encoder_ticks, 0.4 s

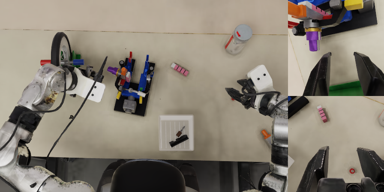R joints -27 -59 -6 1 29 54 56, 321 -227 102, 52 54 -66, 61 -78 -14, 37. L joints -58 73 -48 6 -14 -7 -63, 313 144 100, 23 -49 -84, -86 30 -41, 28. Camera 72 8 938, 25 1 -97, 5 -100 0
1735,1382,1982,2058,2379,2657,2684,37,1392,2881,1500,2118,1894,1963,1333,28

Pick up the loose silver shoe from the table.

1885,1318,1891,2048,2378,2605,2722,38,1392,2880,1500,2118,1894,1963,1333,29
